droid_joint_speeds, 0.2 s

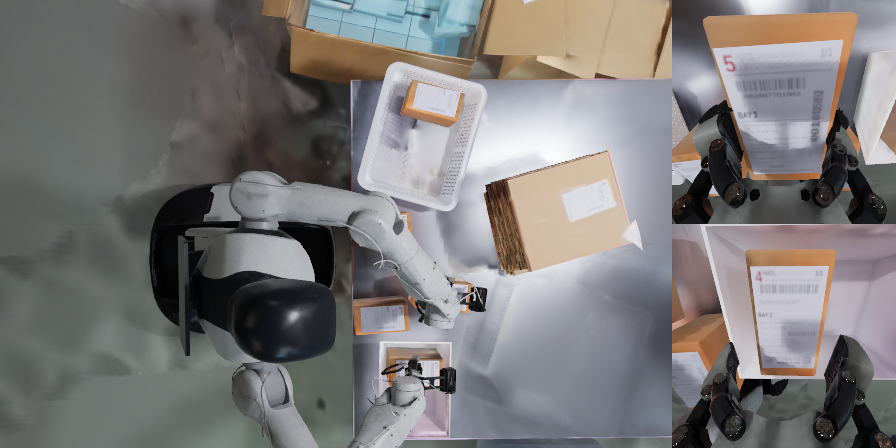R joints 56 -50 -72 -110 55 30 28, 424 -292 185, 25 -1 -97, -1 -100 1, 99. L joints -21 -99 34 -56 -56 42 -48, 503 -55 185, 19 -2 -98, -13 -99 0, 90. Camera 185 220 2000, 0 -3 -100, 100 -1 0

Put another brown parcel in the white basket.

[0.01, 0.06, 0.26, -0.10, -0.02, 0.26, 0.09, 0.19, -0.37, 0.29, -0.06, -0.39, -0.03, 0.04, -0.12, 0.58]
